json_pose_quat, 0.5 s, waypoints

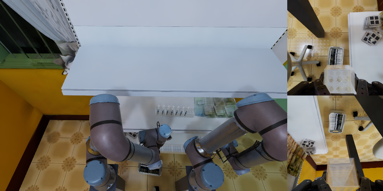R 208 -285 497, -2 79 -61, -100 2 6, 58. L 213 -32 508, -6 13 -99, 100 -3 -6, 58. Camera -109 29 1656, 57 3 -82, 2 -100 -2
{"right": {"position": [0.208, -0.285, 0.497], "rotation": [0.296, -0.618, 0.652, 0.326], "gripper": 0.058}, "left": {"position": [0.213, -0.032, 0.508], "rotation": [0.066, -0.716, -0.695, -0.025], "gripper": 0.058}}

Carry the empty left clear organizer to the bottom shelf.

{"right": {"position": [0.217, -0.347, 0.327], "rotation": [0.329, -0.626, 0.644, 0.293], "gripper": 0.018}, "left": {"position": [0.227, -0.094, 0.337], "rotation": [0.033, -0.721, -0.689, -0.061], "gripper": 0.018}}
